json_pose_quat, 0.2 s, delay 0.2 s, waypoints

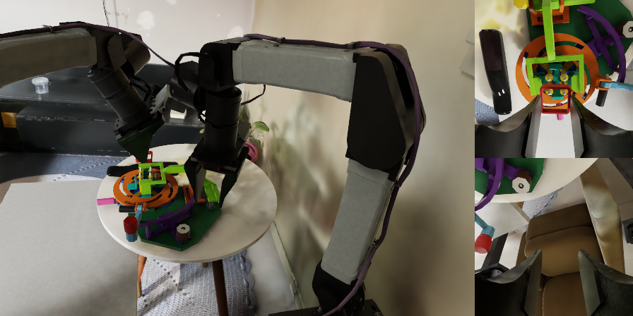R 196 -114 161, 1 -1 -100, -47 -88 0, 41. L 364 4 153, -1 -51 -86, -100 4 -1, 33. Camera -269 -20 560, 80 -24 -55, -21 -97 11
{"right": {"position": [0.196, -0.114, 0.161], "rotation": [0.004, 0.971, -0.240, 0.007], "gripper": 0.041}, "left": {"position": [0.364, 0.004, 0.153], "rotation": [0.190, 0.667, -0.695, 0.187], "gripper": 0.033}}

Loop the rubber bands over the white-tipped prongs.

{"right": {"rotation": [0.003, 0.970, -0.242, 0.013], "gripper": 0.042}, "left": {"position": [0.363, 0.004, 0.138], "rotation": [0.192, 0.670, -0.694, 0.183], "gripper": 0.000}}
